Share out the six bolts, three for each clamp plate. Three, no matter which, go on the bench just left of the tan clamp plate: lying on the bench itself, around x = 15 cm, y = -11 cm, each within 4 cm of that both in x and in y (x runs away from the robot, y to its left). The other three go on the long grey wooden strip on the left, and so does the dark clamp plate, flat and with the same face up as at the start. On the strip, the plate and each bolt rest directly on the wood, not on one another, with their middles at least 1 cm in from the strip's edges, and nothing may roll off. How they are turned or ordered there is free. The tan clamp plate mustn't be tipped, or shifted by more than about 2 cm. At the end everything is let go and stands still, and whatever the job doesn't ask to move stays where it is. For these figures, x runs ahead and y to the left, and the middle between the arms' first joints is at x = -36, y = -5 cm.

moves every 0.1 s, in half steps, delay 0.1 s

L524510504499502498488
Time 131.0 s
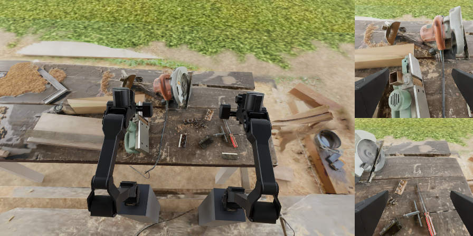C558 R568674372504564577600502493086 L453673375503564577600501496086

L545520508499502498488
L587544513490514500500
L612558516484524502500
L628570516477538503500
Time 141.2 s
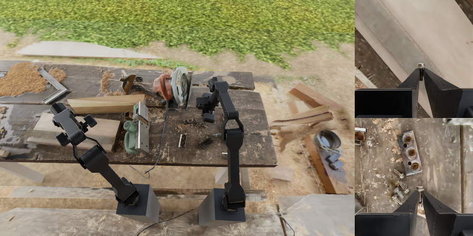C558 R538731397470595499506503600004 L375723362480596521571500570005

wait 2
R499502511500520500495 L500520503
R497500522500542500495 L501538504
R497500525498562501495 L502546506
R497502522499570498495 L499538506500502500496
R498502517499574498495 L500528503
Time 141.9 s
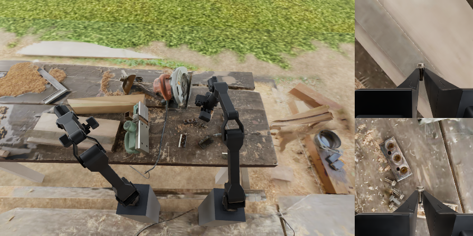C558 R538732401472596507536504593004 L375729363480596521572500569005

R501504517500576500495 L498520501
R499504518500576500495 L498508501500500500516
R498506520500576500495 L498504501500500500516
R495524527500556500495 L498476501500500500514
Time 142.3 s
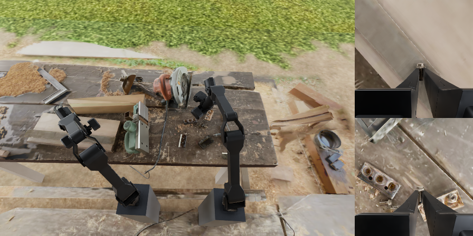C558 R537733405482596520578502563004 L375732363480596521572500569014

R493538536500536500495 L502454499
R492546532500514500495 L519412505
R493542521 L539384507
R496528511 L575390515505506503540
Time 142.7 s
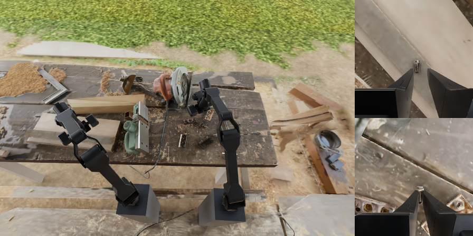C558 R536740410488596523590501544004 L378721364481596521573500568019

R498518507 L597408520508512507540
R498510501500500500514 L615434524512524509534
R500504500500500500514 L624448525514532512512
R507484489500500500513 L632466526516536510500
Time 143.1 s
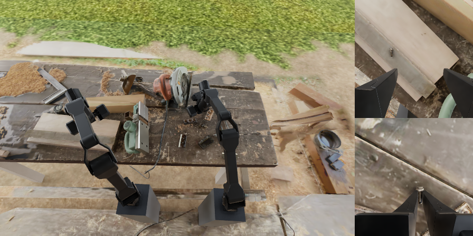C558 R535743411488596524590501544005 L395704368479594527578499562063

R512462480 L636474527517538509500
R538438455 L637482525519544508500
R560418434 L635484526519548508500
R583426422504516502500 L638490526519556505500
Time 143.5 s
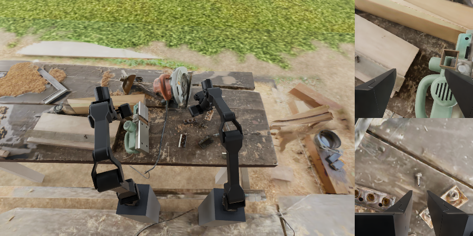C558 R539734405487596524590501544019 L425697374484587546594499534066

R592438420509530505500 L641492527521562504500
R589454425518550506500 L641496524523566500500
R586460432522564505500 L642498525522568498500
R581466438522562503500 L642504525520568497500
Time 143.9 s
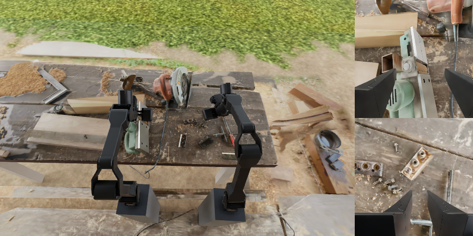C558 R557721390492593535598501522019 L454696379506579561600499491066

R581470438520554502500 L642508525519566495500
R561480454513532500500 L639522525513558494500
R538486470506514501500 L637530525511552494500
R516494488 L629546525505544496500
